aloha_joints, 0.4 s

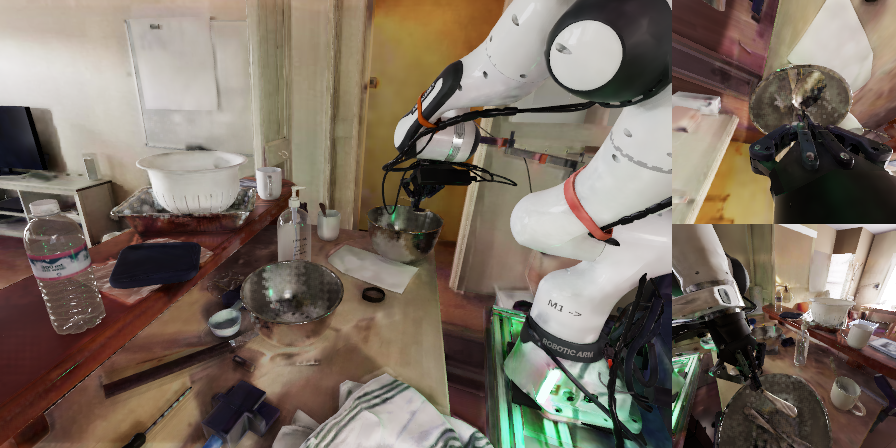R joints -91 -35 55 -154 40 150 -8, 348 -320 204, 21 -33 -92, 87 49 1, 9. Camera 214 636 505, 35 -86 -38, -92 -39 4
[-1.582, -0.603, 0.952, -2.690, 0.701, 2.623, -0.138, 0.10]

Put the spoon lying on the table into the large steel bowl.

[-1.773, -0.343, 1.097, -2.652, 0.594, 2.827, -0.194, 0.00]
